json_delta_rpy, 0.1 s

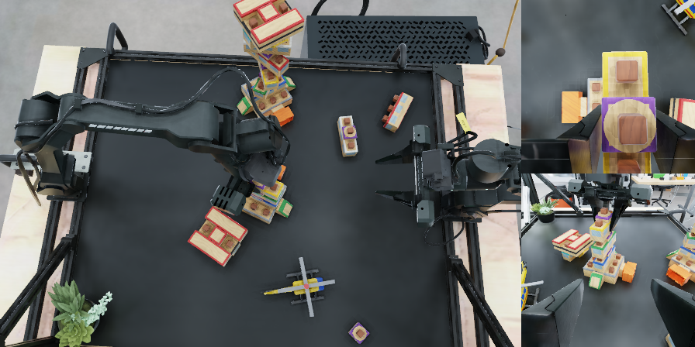R 3 -235 200, 1 94 -33, 100 -2 -1, 57. L -5 4 145, -16 -39 -91, -92 39 0, 31. Camera -223 -13 959, 28 2 -96, 5 -100 0

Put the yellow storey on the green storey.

{"left": {"grip": 0.73}}
